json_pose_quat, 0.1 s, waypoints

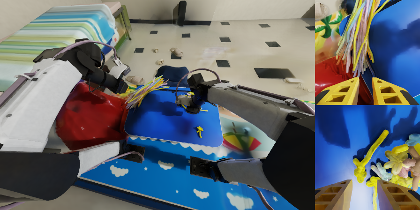R 302 -114 54, 15 2 -99, 98 -14 15, 29. L 297 256 211, 38 -18 -91, -43 -90 0, 15. Camera 48 7 562, 43 15 -89, 17 -98 -8
{"right": {"position": [0.302, -0.114, 0.054], "rotation": [0.042, 0.751, 0.656, 0.064], "gripper": 0.029}, "left": {"position": [0.297, 0.256, 0.211], "rotation": [0.048, 0.952, -0.215, 0.211], "gripper": 0.015}}

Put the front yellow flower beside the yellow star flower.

{"right": {"position": [0.299, -0.116, 0.032], "rotation": [0.039, 0.745, 0.663, 0.060]}, "left": {"position": [0.296, 0.256, 0.211], "rotation": [0.048, 0.953, -0.216, 0.209]}}
